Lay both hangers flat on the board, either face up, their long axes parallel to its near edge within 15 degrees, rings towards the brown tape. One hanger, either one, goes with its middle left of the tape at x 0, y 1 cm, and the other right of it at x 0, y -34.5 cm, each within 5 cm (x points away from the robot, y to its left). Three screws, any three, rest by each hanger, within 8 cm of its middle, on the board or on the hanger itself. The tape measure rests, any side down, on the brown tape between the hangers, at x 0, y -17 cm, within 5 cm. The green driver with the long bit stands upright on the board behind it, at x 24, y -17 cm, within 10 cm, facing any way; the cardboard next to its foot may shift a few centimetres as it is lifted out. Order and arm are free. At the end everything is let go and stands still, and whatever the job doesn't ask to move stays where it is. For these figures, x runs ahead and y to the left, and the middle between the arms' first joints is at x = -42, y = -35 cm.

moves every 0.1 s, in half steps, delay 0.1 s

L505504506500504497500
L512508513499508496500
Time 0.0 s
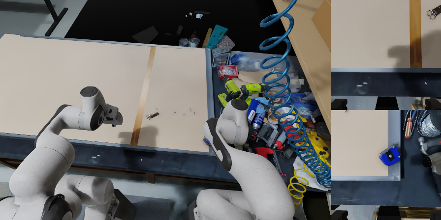C557 R576726355498600499600502491080e567641240 L424726370498600502599502490079e415641255

L541532542499524496500
L565556568497540497500
L592592598494556497460
L608618618490564498460
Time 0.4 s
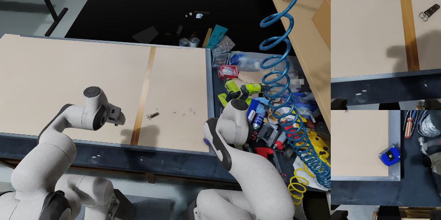C557 R576726355498600499600502491080e567641240 L431729376499600506597502474063e415639263

L617636631489568499460
L618644639487570501480
L620646640487570501500
L618644639490570501500
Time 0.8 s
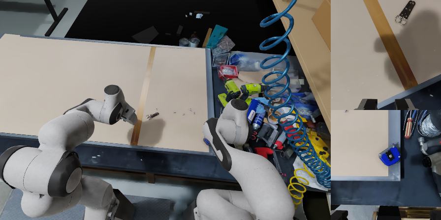C557 R576726355498600499600502491080e567641240 L447746393500600504581502441020e420636292

L617640640492570500500
L615638638493570501500
L609624631494568503500
L600612625497564503500
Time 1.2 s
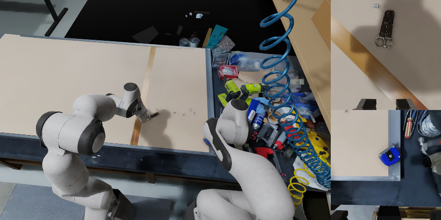C557 R576726355498600499600502491080e567641240 L464765411501600501555500417020e429643321

L575582597497548503500
L551556570499534501500
L525530542500520503500
L509514522498512504500
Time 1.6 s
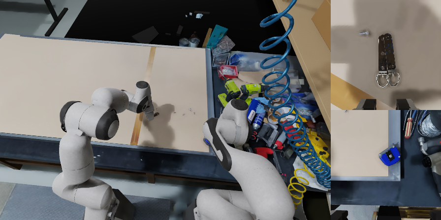C557 R576726355498600499600502491080e567641240 L474775422502600500538500407020e434652335

L501504510498506504500
L498504504498504504500
L499506501
L497506500497504503500
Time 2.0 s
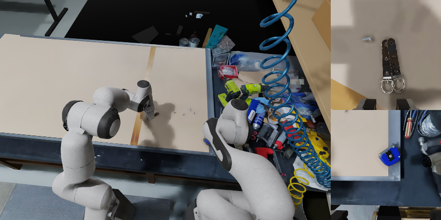C557 R576726355498600499600502491080e567641240 L474775423501600501537500407020e434654337

L497506500
L499506501
L500506503
L500506503
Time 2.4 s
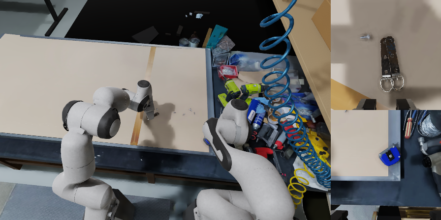C557 R576726355498600499600502491080e567641240 L474775423500600500535500406020e434654337

L500504503
hold
hold
hold
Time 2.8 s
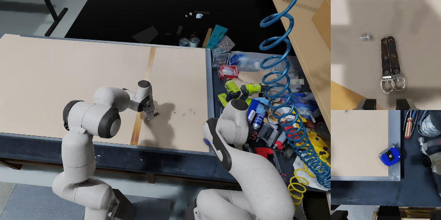C557 R576726355498600499600502491080e567641240 L474776423500600500535500406020e435655338

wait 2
L507504496497498500500
L516508496496494498500
L537516493496488498500
L556526490494480497500
L571534486493474495500
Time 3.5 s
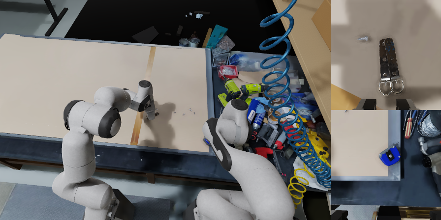C557 R576726355498600499600502491080e567641240 L476777423500600498537498407020e436656339

L577540487493472495500
L561532490494478497500
L548534494496480496500
L537534496497482497500
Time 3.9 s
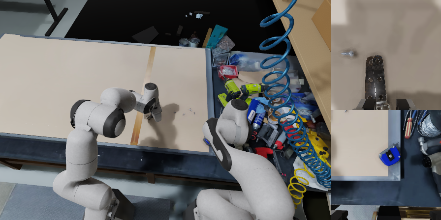C557 R576726355498600499600502491080e567641240 L485782421501600496545496411020e439659341

L526528498497484497500
L521526500499488496500
L515524502500490497500
L513520502502490496500
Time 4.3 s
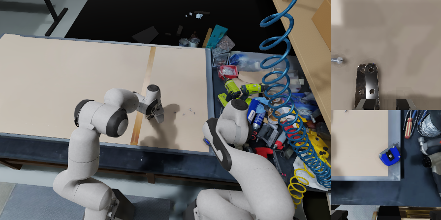C557 R576726355498600499600502491080e567641240 L487786421501600494547495412020e440662343

L513516502502490496500
L511516501502490496500
L510514499502492496500
L509514498502492496500
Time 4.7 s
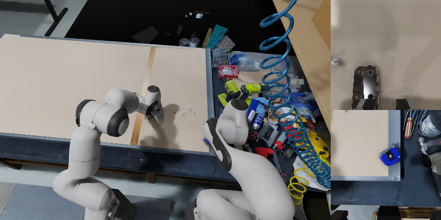C557 R576726355498600499600502491080e567641240 L487788421501600494547495412020e441663344

L509516498502492496500
L507516496502492496500
L507518493502492496500
L507520493500492497500
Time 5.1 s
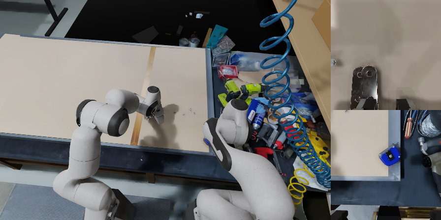C557 R576726355498600499600502491080e567641240 L487789421501600495547495412020e441663344

L506522492500492497500
L505522490500492497500
L505522490500492497500
L505522490500492497500
L505522490500492497500
L505522490500492497500
L505522490500492497500
L505522490500492497500
L505522490500492497500
L506518489500492497500
L508516488500492497500
L512516481500492497500
L515516472500492497500
L520516466500492497500
L522516459500492497500
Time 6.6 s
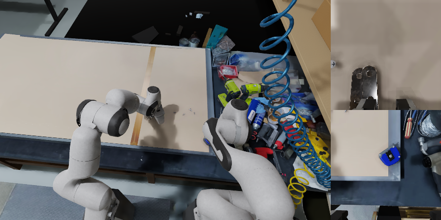C557 R576726355498600499600502491080e567641240 L488789420502600495547495412020e441663344

L522516453500492497500
L519514453500492497500
L516512450499492499500
L515512445499492499500
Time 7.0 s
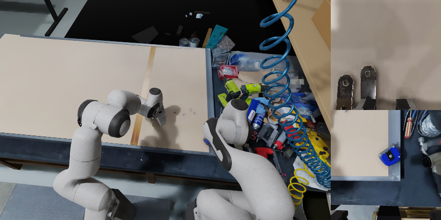C557 R576726355498600499600502491080e567641240 L491789418502600496547496412020e443663343

L515512443499492499500
L514512441499492499500
L514512441497492500500
L511512441497492500500
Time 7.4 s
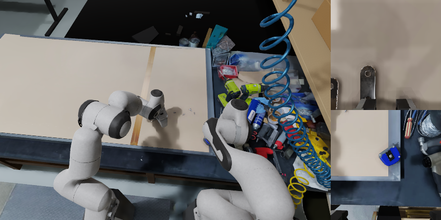C557 R576726355498600499600502491080e567641240 L494789414502600496547496412020e444662342

L508512447497492500500
L505512452499492499500
L500504459499492499500
L499494463499492499500
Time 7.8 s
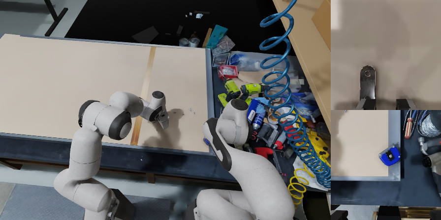C557 R576726355498600499600502491080e567641240 L495789412502600496547496412020e444661341

L496462466500492500500
L496432469501492501500
L481416476504492502520
L468408483504492502520
